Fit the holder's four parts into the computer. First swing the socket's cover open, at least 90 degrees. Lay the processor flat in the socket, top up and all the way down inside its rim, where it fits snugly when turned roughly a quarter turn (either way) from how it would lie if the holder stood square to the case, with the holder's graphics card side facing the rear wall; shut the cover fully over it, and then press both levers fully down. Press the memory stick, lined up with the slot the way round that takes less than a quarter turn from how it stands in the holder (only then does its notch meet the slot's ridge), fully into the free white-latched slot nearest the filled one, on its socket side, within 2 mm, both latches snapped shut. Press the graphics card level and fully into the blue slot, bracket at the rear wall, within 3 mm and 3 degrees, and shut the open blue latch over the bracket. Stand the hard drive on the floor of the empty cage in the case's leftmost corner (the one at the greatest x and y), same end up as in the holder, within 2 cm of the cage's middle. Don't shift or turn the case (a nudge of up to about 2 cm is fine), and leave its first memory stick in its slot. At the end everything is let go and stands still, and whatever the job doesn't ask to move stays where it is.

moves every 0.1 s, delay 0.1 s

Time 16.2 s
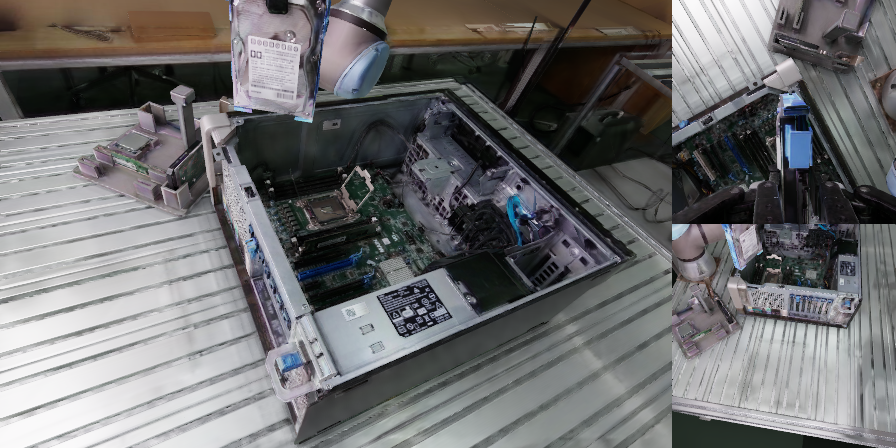C548 R496540357510599500503500600025

R570500466500490500490
R571500468500489500490
R571500468500489500490
R571500467499490500490
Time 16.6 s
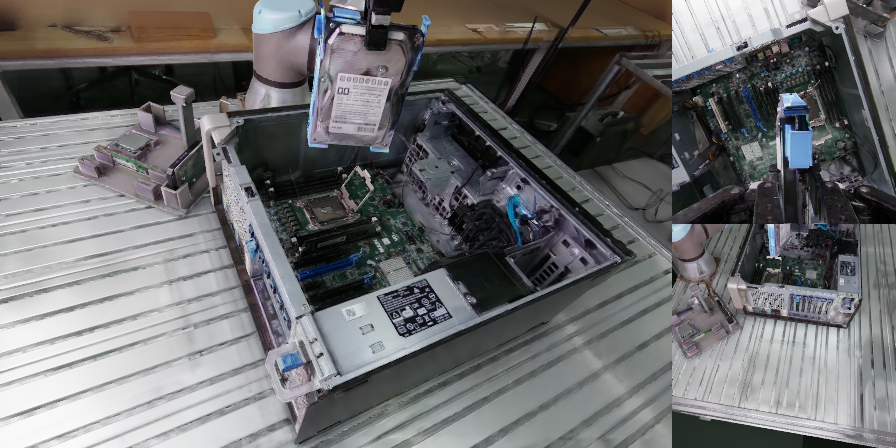C548 R522540344510599501490500599025

R571500467499490500490
R571500468500490500490
R572500468500489500490
R572500468500490500490
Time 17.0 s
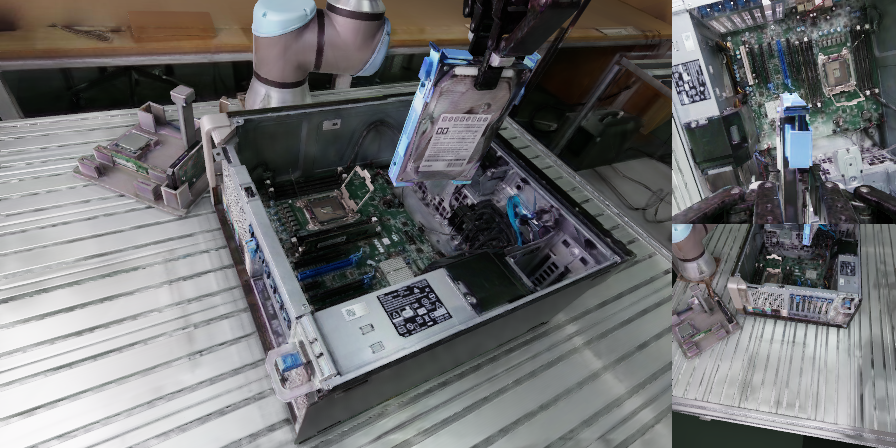C548 R552540330510599503475500597025

R571501468500490500490
R566501470500490500490
R562501473500490500490
R548508479500493500490
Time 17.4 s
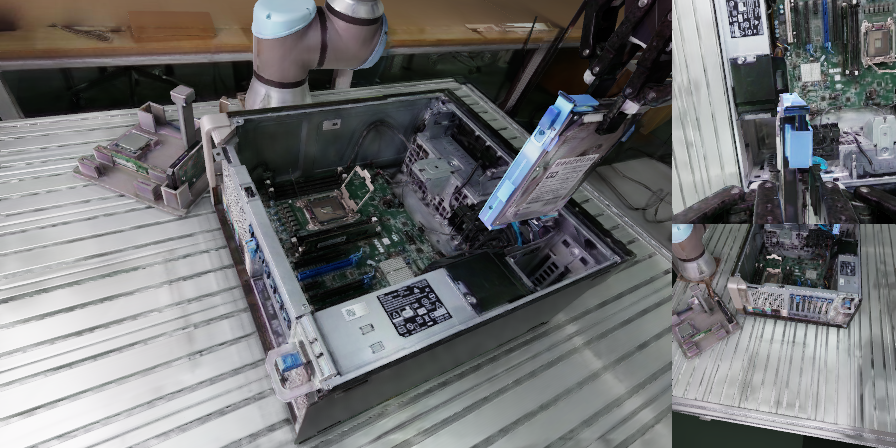C548 R574540320510599504464500593025

R536515485500495500490
R518518492
R509514497
R502508500
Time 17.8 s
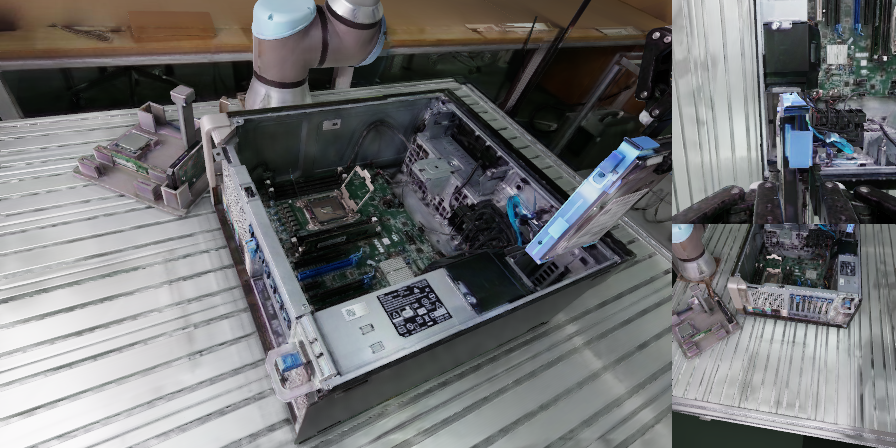C548 R585545315510599504459500591025

R501505501
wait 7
R501503500
R501505501
R501506501
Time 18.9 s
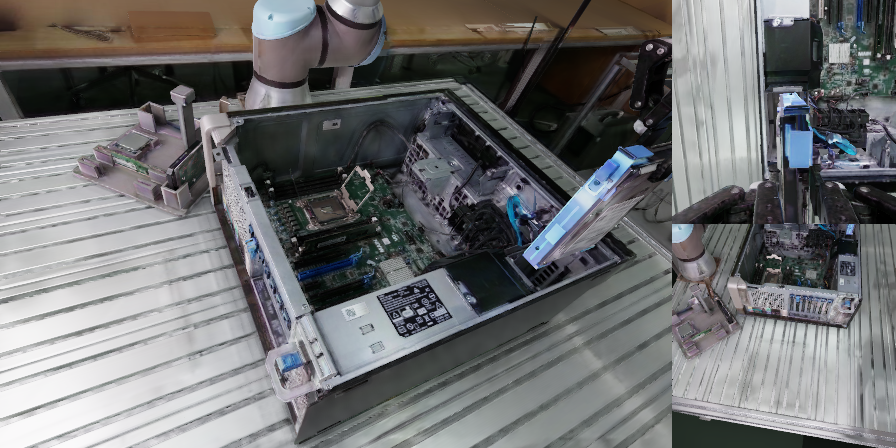C548 R586547315510599504459500591025

R500505501
R500502501
hold
hold
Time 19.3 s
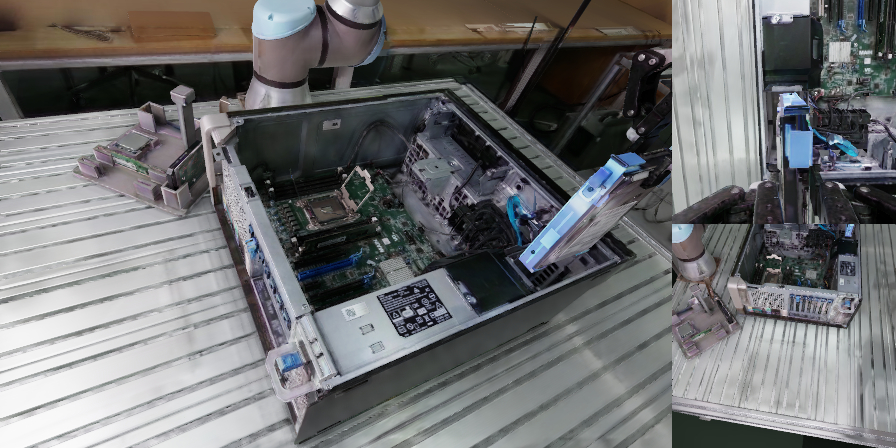C548 R586549315509599504459500591025

hold
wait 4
R500503499
R499506499
R499509499
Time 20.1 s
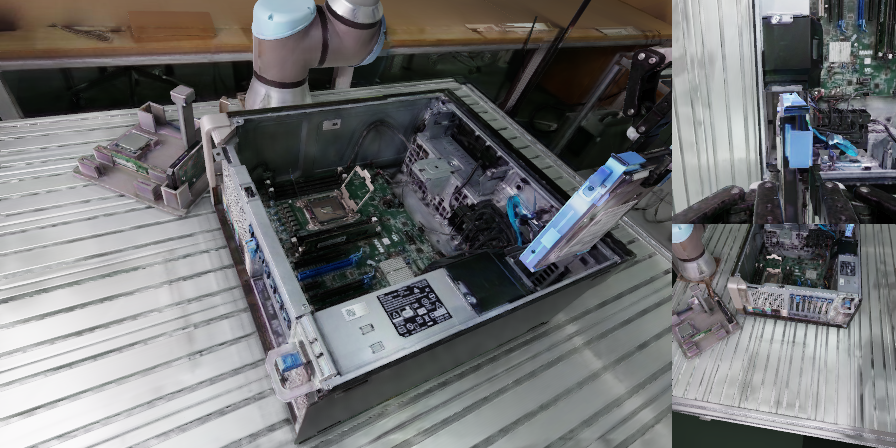C548 R586549315510599504459500591025

R499510500
R499511500
R499513500
R500524499
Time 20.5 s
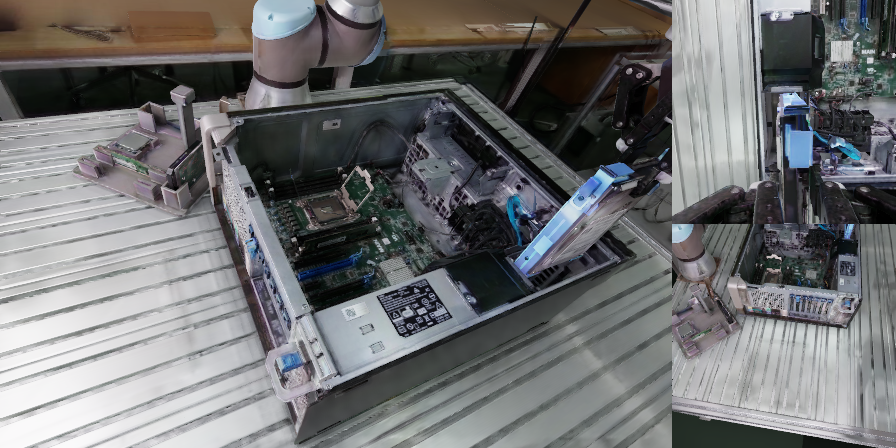C548 R586553315510599504459500591025

R500534499
R500544499
R499547500
R499548500
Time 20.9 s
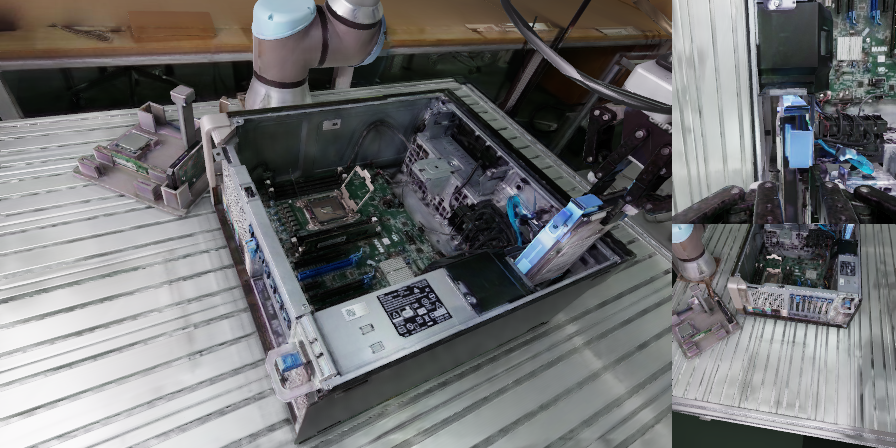C548 R586565315510599504459501591025

R499547500
R500540499
R500534499
R500522500
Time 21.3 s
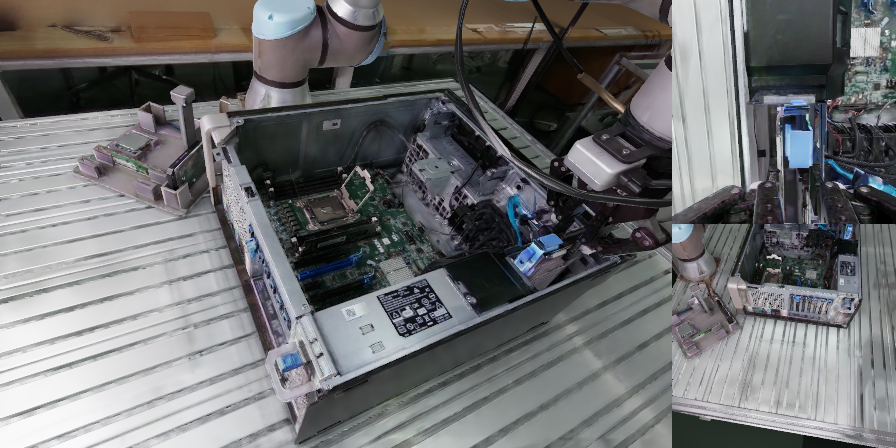C548 R586582315510599504459501591025

R500515500
R500509500
R500508500
R499505500
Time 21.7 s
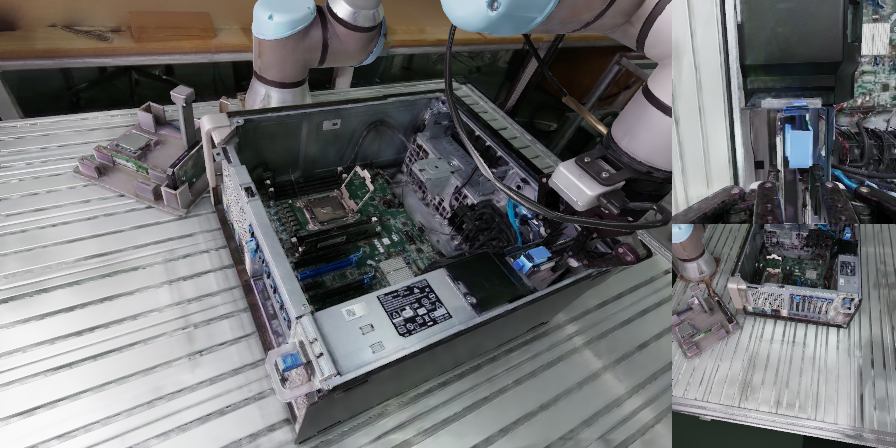C548 R586586315510599504459501591025

R500503500
R500502500
R500502500
R500502500
R500502500
hold
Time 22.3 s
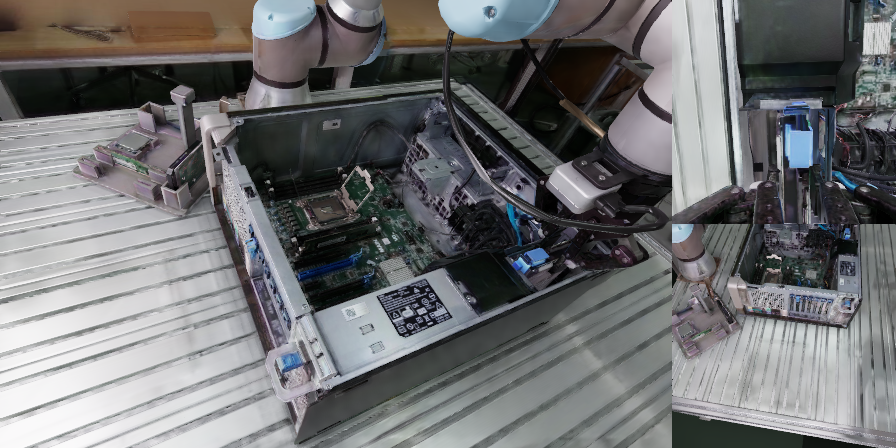C548 R586587315510599504459500591025

R500501500500500500514
R500500500500500500505
R500495500500500500505
R500491500
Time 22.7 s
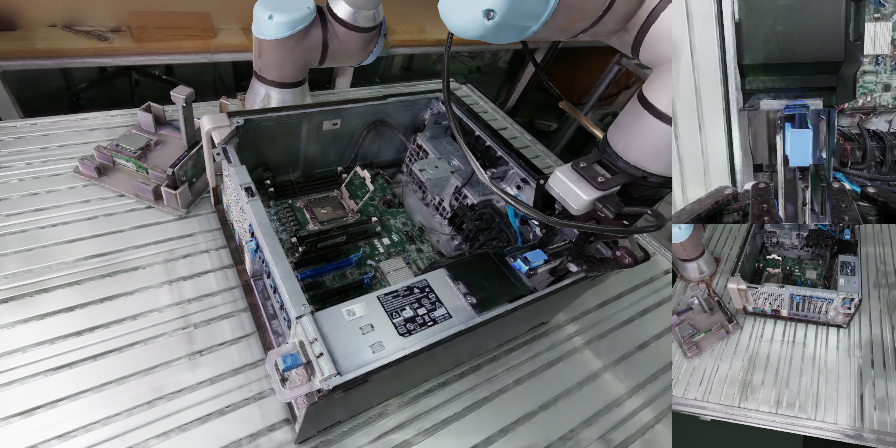C548 R586587315510599504459500591031

R500481500
R500475499
R500477499
R500485500
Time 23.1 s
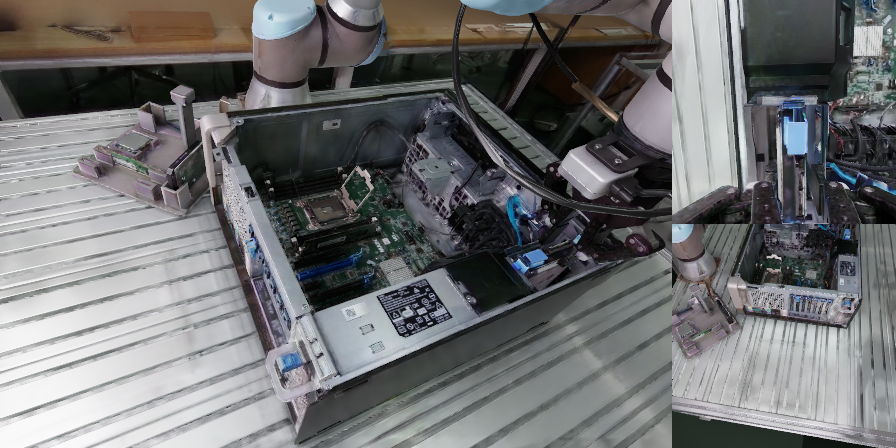C548 R586580315509599504459500591029

R500492500
R500495500
R500497499
hold
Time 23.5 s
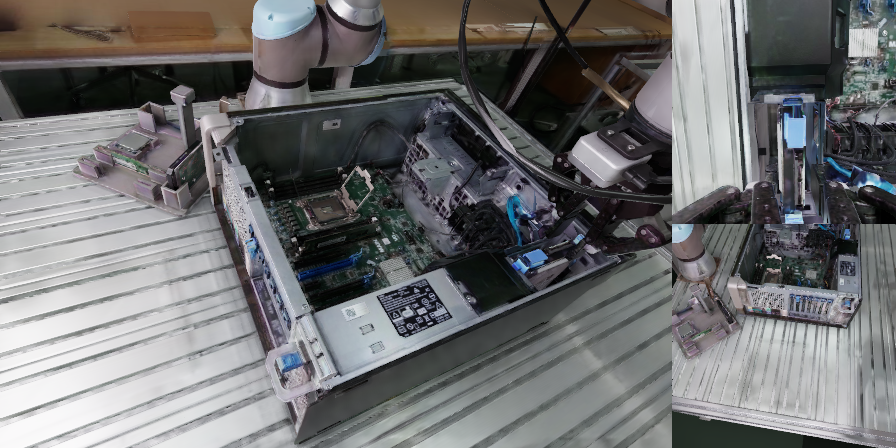C548 R586578315510599504459500591029

hold
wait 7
R499494500500502500526
R498487500501503500526
R492484498501515500524
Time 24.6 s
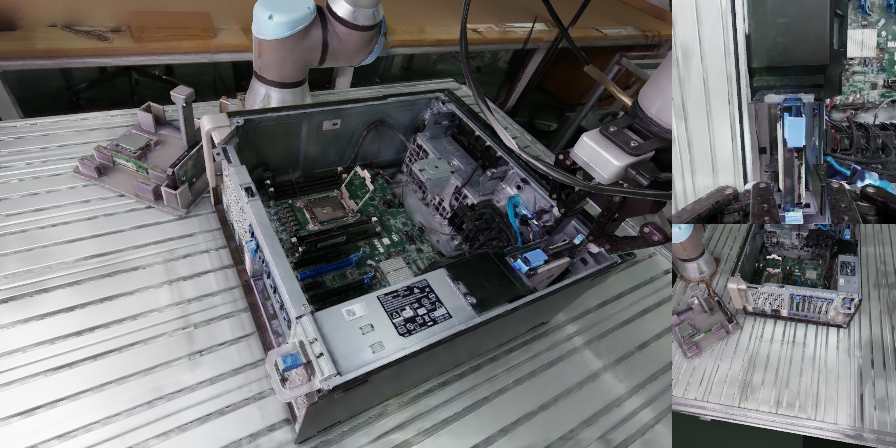C548 R586577315510599504460500591038

R487485496501526501510
R470488501501538502500
R457490508502543502500
R440495521502539502500
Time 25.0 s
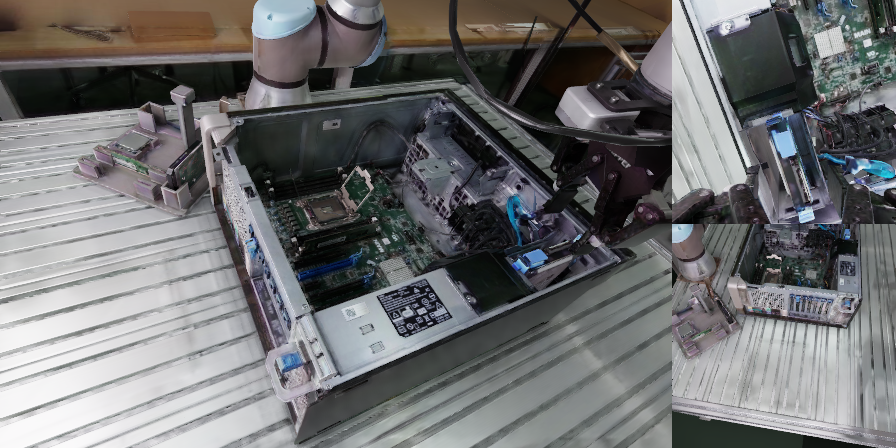C548 R579571315509600502493499600055

R434499528501532501500
R429502534501526501500
R429502534501526501500
R429502535501525501500
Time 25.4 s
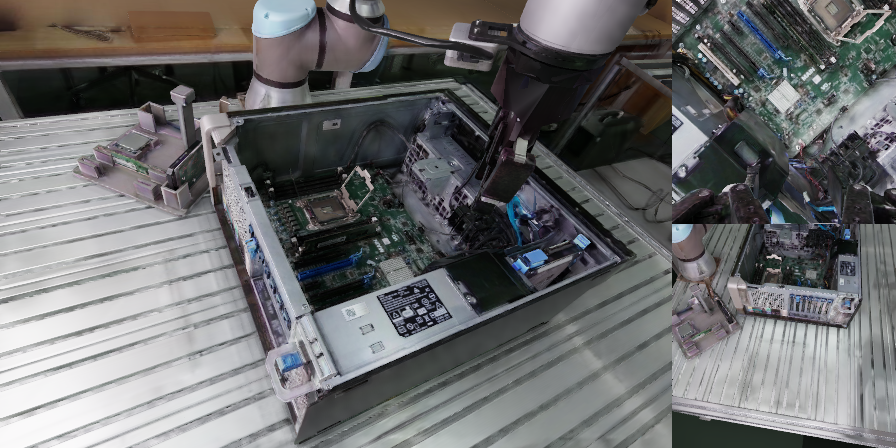C548 R554570325508600500535497594055

R429503536501525501500
R429503536501524501500
R429503535502524501500
R429503535502525501500
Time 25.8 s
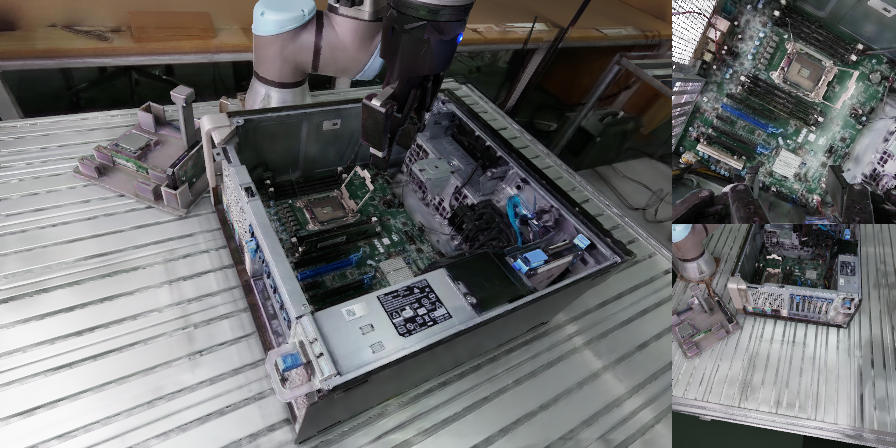C548 R525571340507600499565497576055

R429503535501525501500
R429503536501525502500
R429503536501524501500
R430503536502525501500
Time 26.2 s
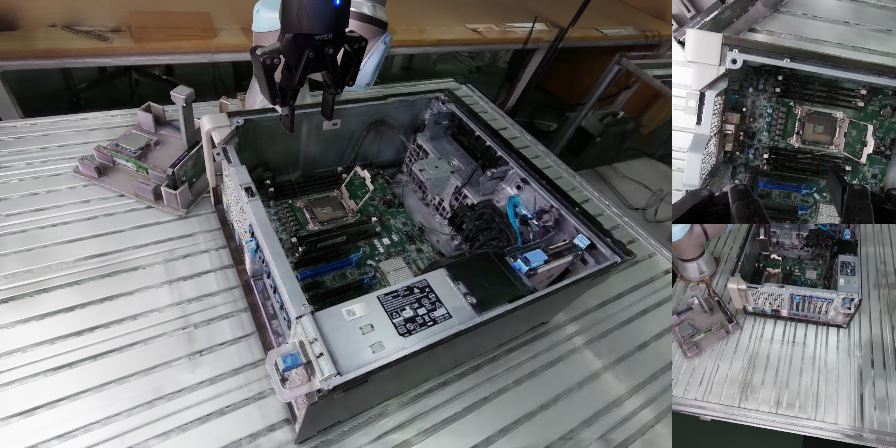C548 R501571351505600498584497554055

R430503536501525501500
R430503535501525501500
R429503536501524501500
R429504536502524501500
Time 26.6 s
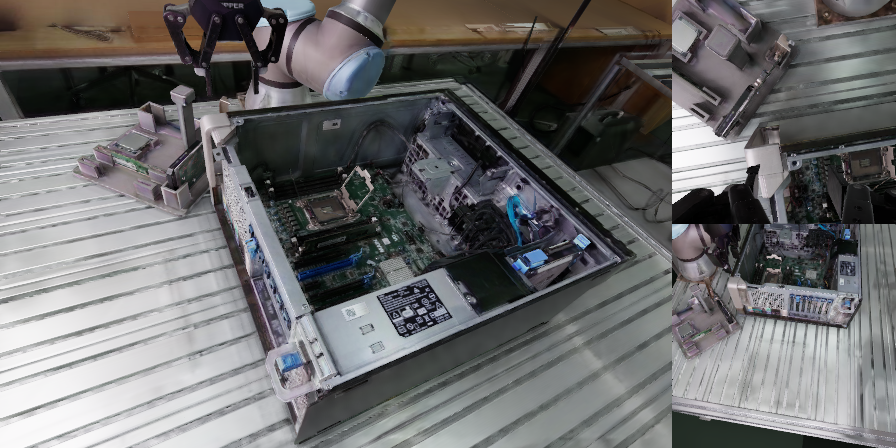C548 R475572364503600498597498525055

R430504536502524501500
R430504535501525501500
R430503535501525500500
R433508534501523500500
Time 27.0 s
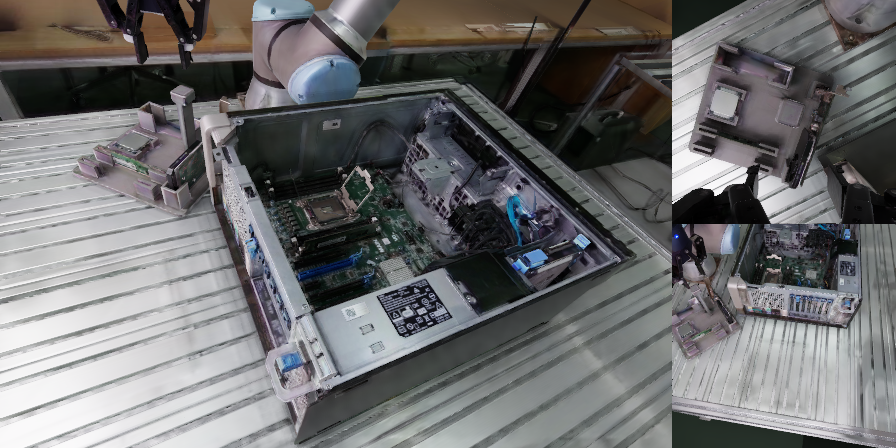C548 R449572377501600499600499494055

R437511532501521501500
R453530523501516501500
R467546517501512500500
R486563508500506499500
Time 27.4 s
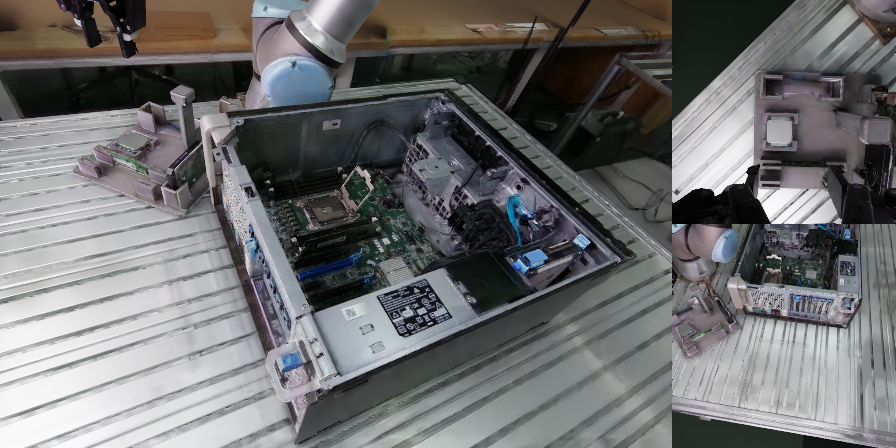C548 R428579387499600500595500469055

R494568504
R501563500
R501553500
R502534500
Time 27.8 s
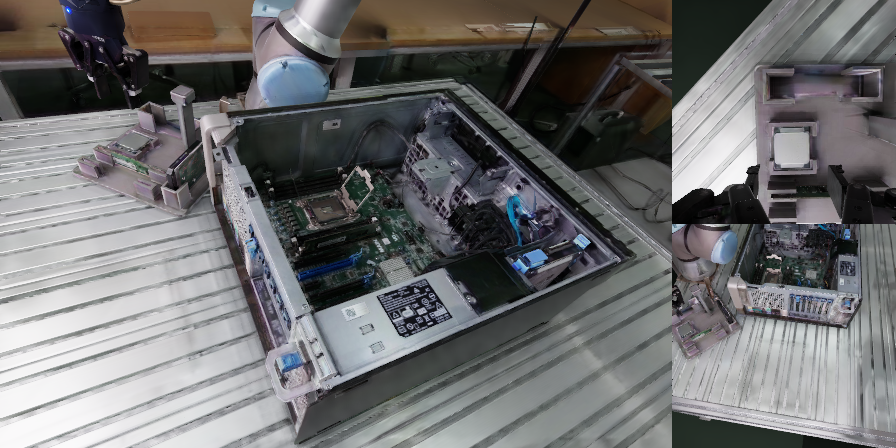C548 R425604389500600500594500466055

R502523500
R501510500
R501506500
R501502500
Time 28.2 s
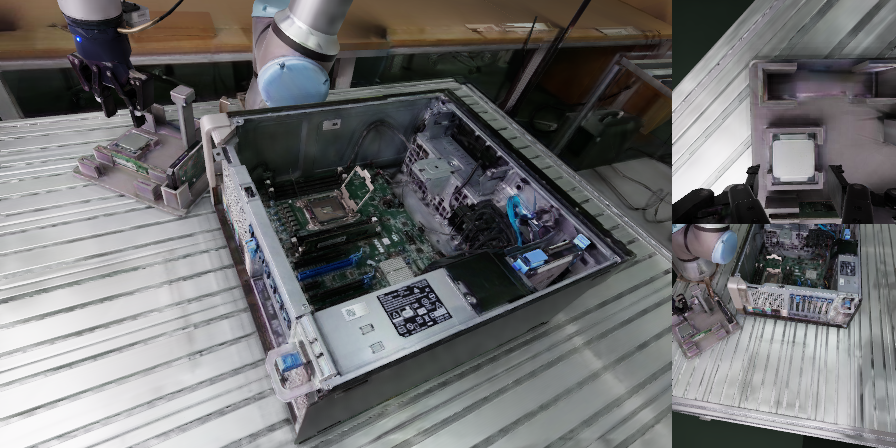C548 R425609389500600500594500466055

R502502500
R502502500
R502501500
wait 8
R500509500
R501517500
R500524500
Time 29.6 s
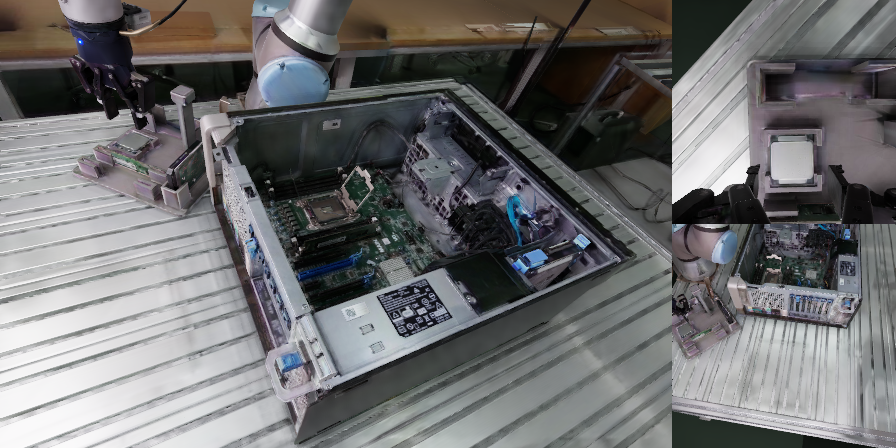C548 R425611389500600500594500466055

R500525499
R500520499
R500513500
R499505500
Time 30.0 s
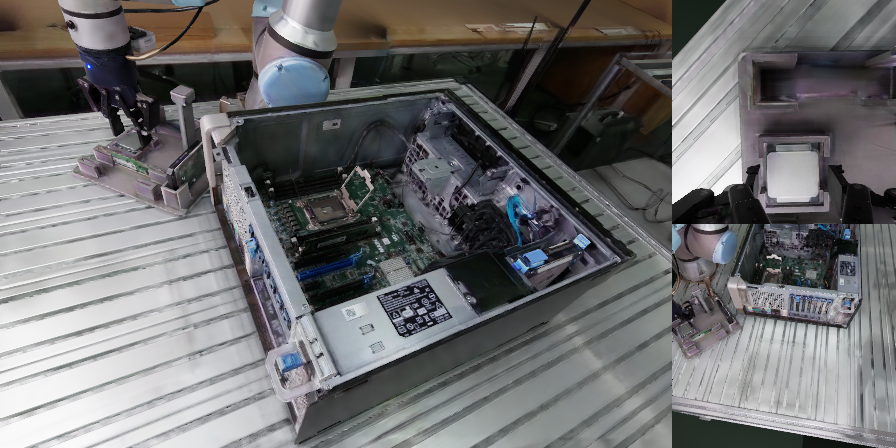C548 R426620388500600500594500466055

R499502500
hold
hold
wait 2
R499499500500500500479
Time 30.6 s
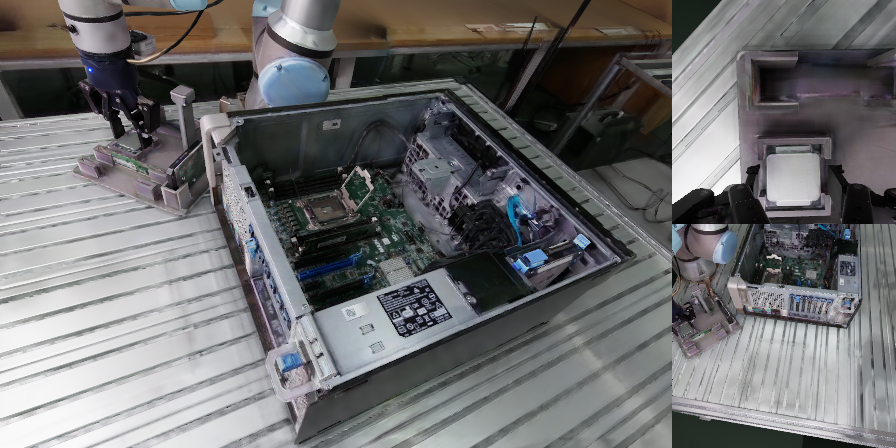C548 R426620388500600500594500466055

R500499500500500500479
R500499500500500500480
R500500500500500501492
R500500500500500500492
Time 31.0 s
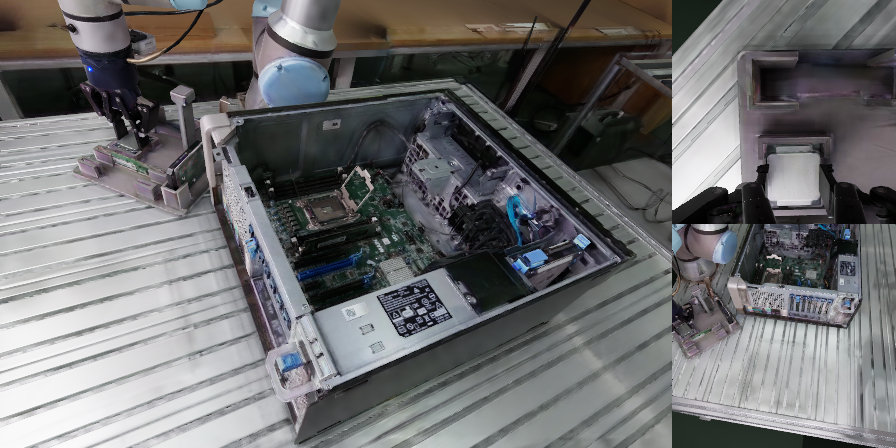C548 R425620388500600500594500466042

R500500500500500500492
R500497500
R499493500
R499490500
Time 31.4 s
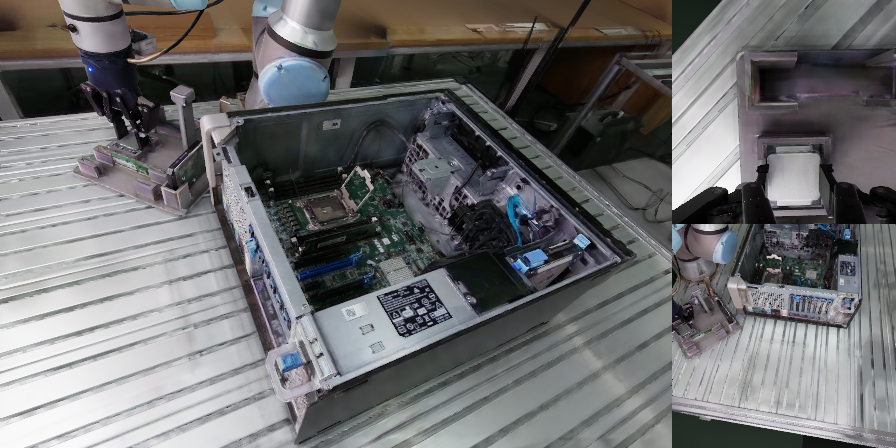C548 R426620388500600500594500466042

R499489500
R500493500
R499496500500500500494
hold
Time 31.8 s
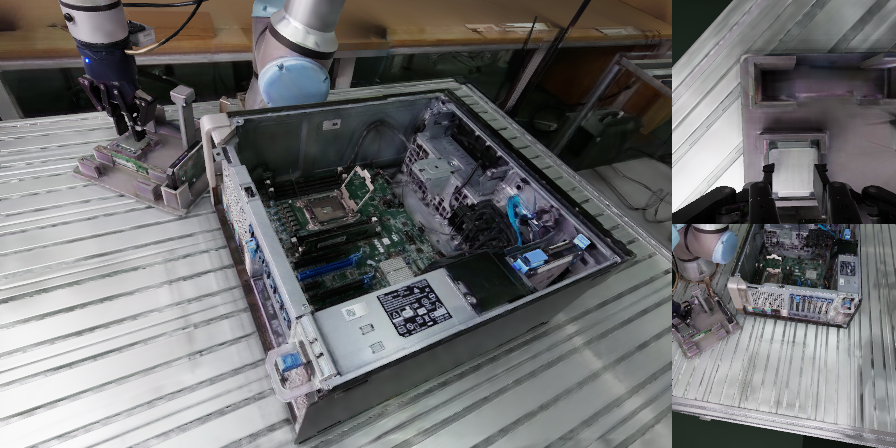C548 R426617388500600500594500466033

hold
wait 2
R500500501500500500522
R500500501500500500522
R500503500500500500520
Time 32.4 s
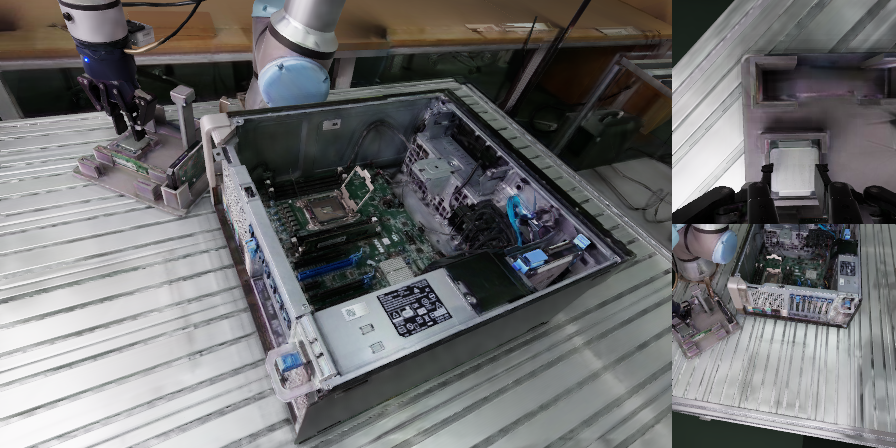C548 R425616388500600500594500466042

R501506499501500500506
R501509499
R502509500
R501509500
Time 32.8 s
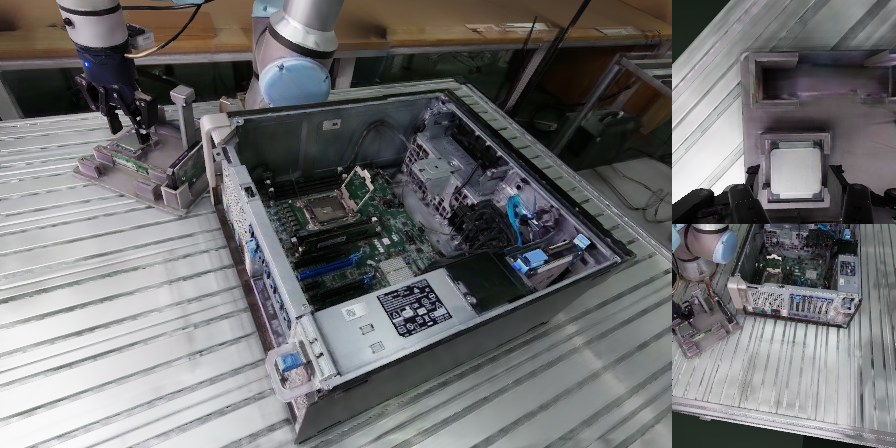C548 R425618388500600500594500466055

R501508500
R501505500
R502502500
hold
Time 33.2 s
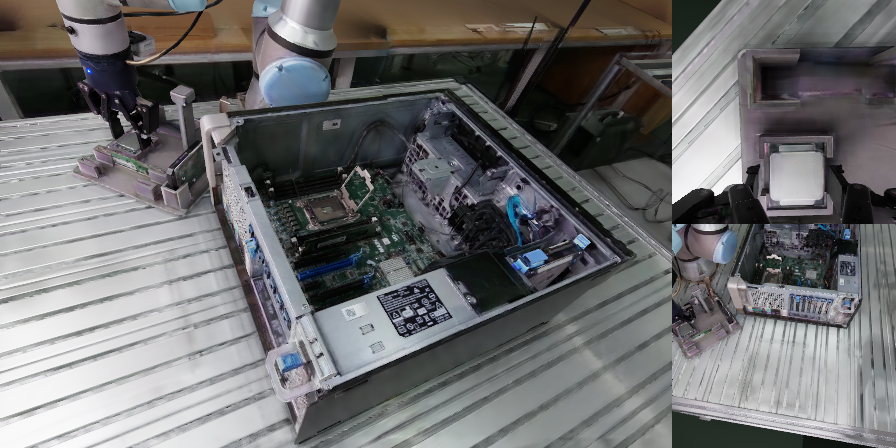C548 R425621388500600500594500466055

hold
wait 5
R500500500500500500479
R500500500500500500479
R500501500500500500480
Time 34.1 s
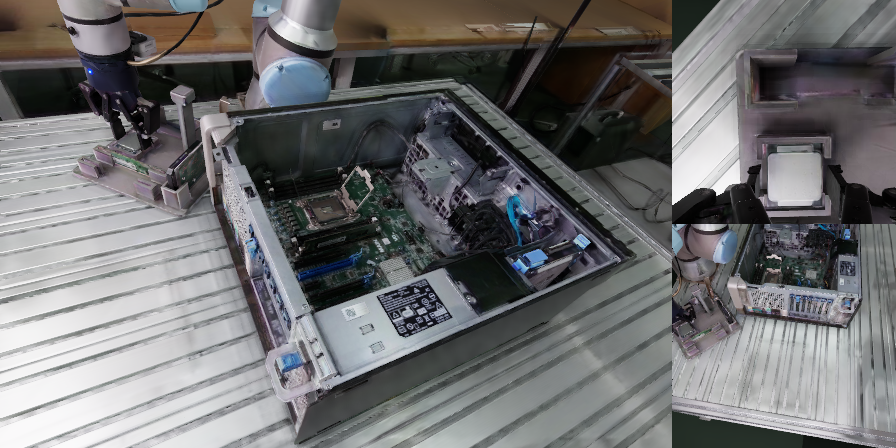C548 R426621388500600501594500466048

R500501500500500500491
R500501500500500500492
R500501501500500500492
hold
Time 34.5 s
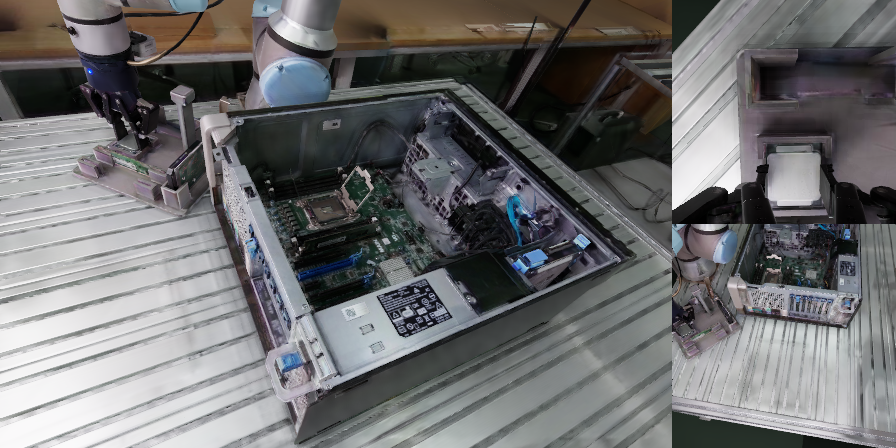C548 R425621388500600501594500466042

hold
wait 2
R501497500
R501493500
R500489500
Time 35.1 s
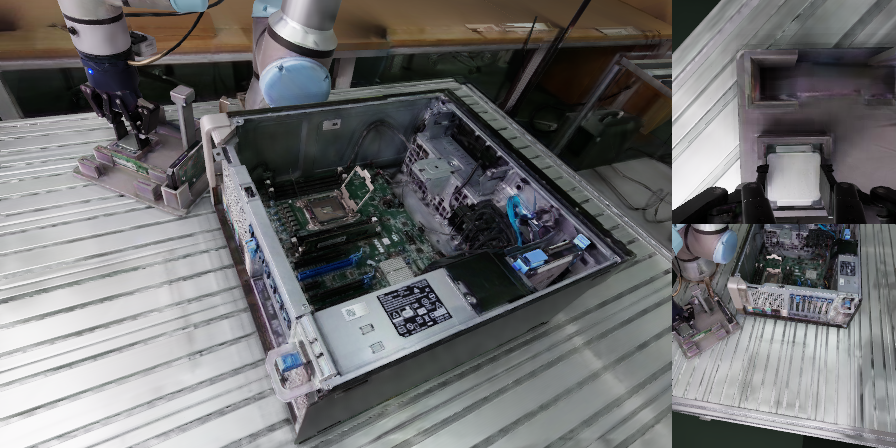C548 R426620388500600501594500466042

R498488500
R498492500
R498496500
R498499500
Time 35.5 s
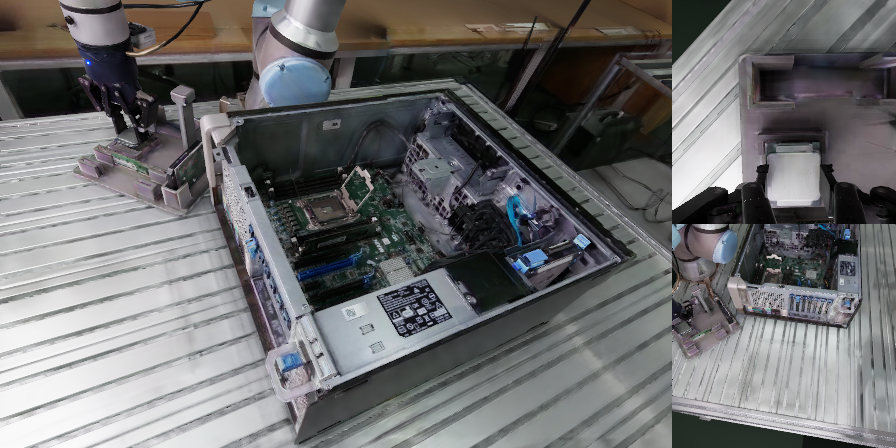C548 R426617388500600501594500466042

R498499500
hold
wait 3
R500493500
R500486500
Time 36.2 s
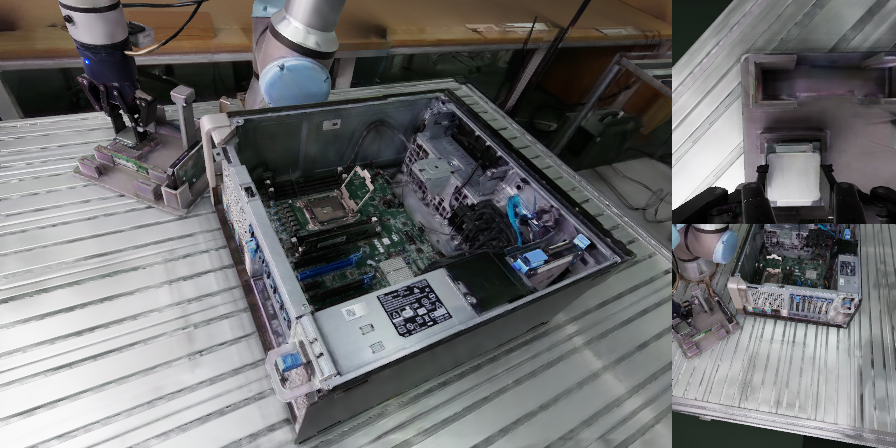C548 R425617388500600501594500466042

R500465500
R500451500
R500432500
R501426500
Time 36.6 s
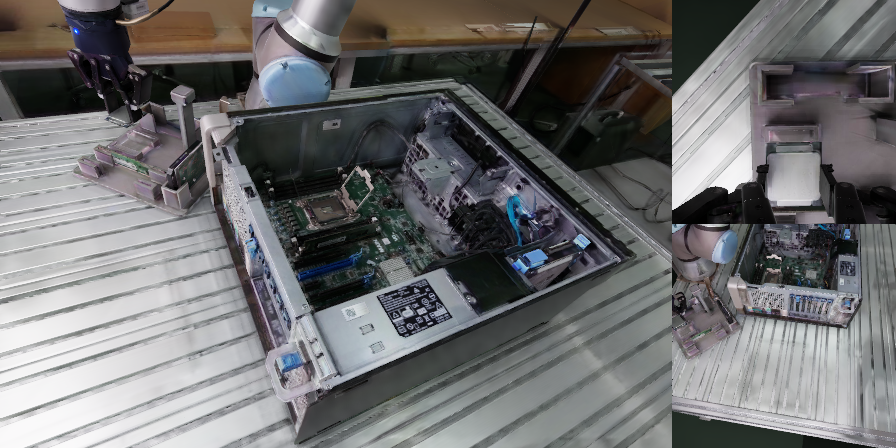C548 R425603388500600501594500466042

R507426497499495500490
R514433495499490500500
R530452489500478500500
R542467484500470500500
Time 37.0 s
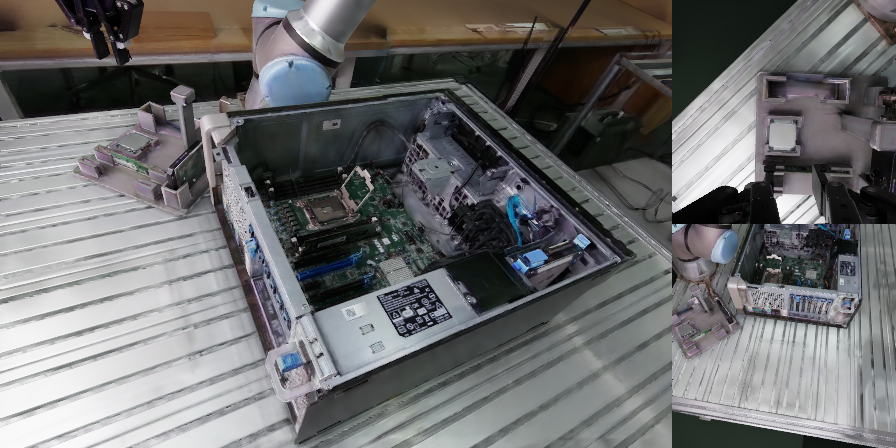C548 R429578387500600500597500474031

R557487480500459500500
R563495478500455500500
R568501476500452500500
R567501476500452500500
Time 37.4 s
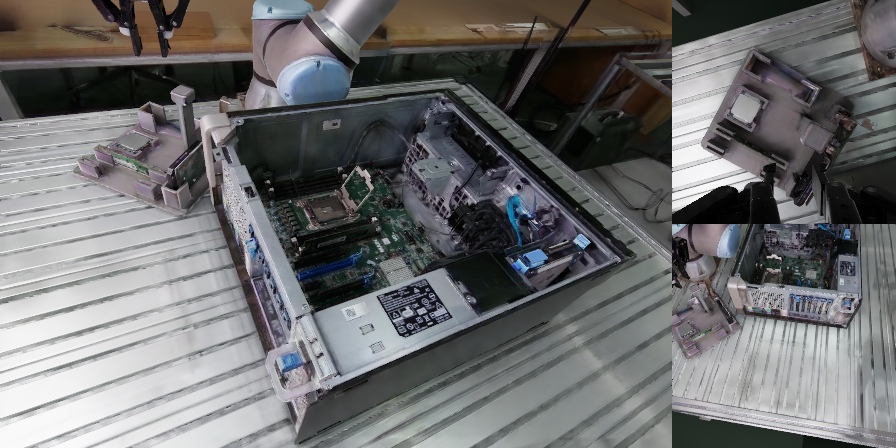C548 R449572380500600500597500525031

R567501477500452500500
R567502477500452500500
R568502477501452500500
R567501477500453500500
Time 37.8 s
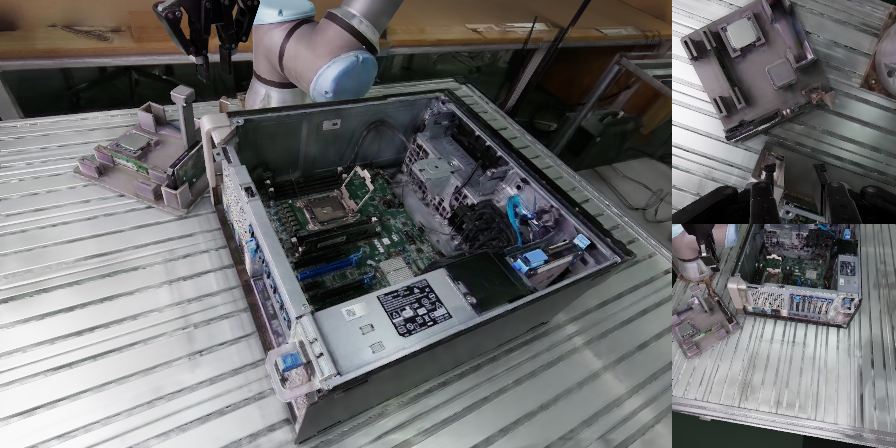C548 R473572371500600500565500576031

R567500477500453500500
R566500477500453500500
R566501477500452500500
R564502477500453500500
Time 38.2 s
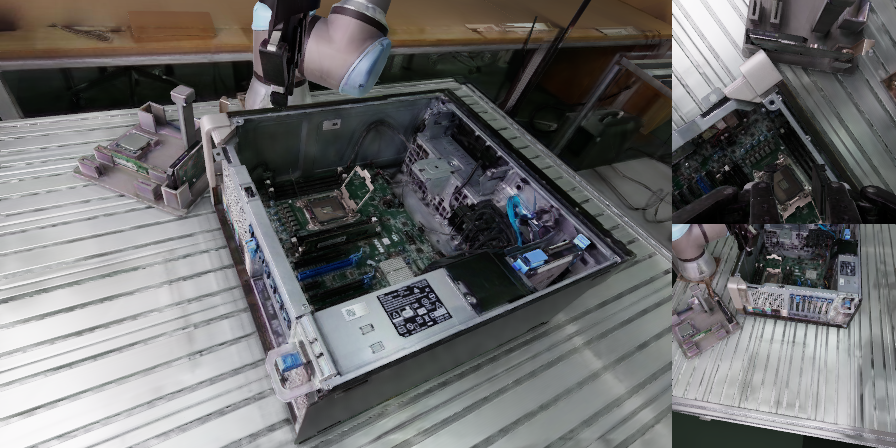C548 R498572363500600500509500600031

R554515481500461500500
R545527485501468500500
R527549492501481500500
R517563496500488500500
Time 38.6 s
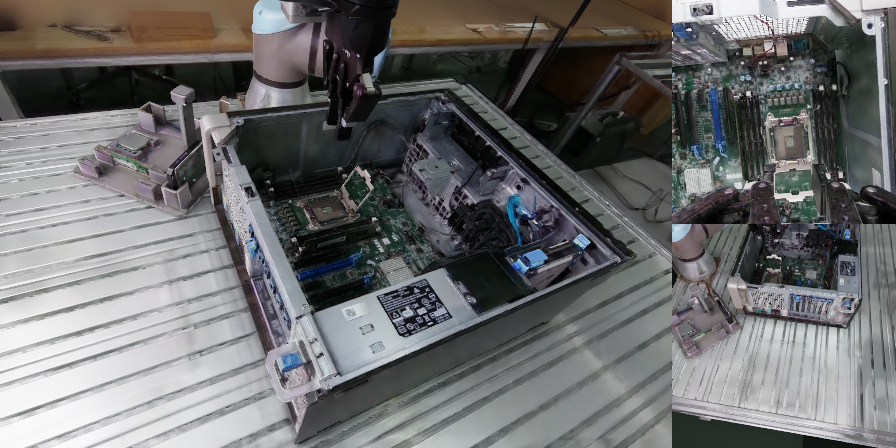C548 R517578356500600500462500592031

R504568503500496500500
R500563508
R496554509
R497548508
